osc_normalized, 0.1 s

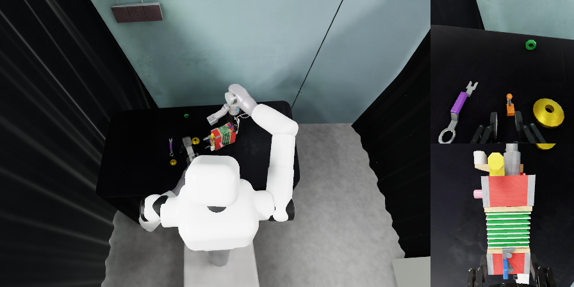R 536 -89 159, 0 0 -100, 88 48 0, 60. L 473 185 33, 83 34 -45, 37 -93 -1, 29. Camera -193 4 1278, 48 0 -88, 0 -100 0

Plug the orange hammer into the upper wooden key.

[0.000, 0.000, 0.000, 0.000, 0.000, 0.000, 0.46, 0.016, -0.006, -0.021, -0.009, 0.004, 0.019, 0.19]
